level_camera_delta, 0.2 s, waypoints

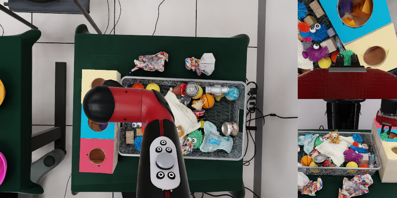R -116 832 -20, -1 100 -1, -88 0 48, 12. Camera 1031, 1 100 -1, 100 -1 0

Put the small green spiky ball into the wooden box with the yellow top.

R458516542500499500488
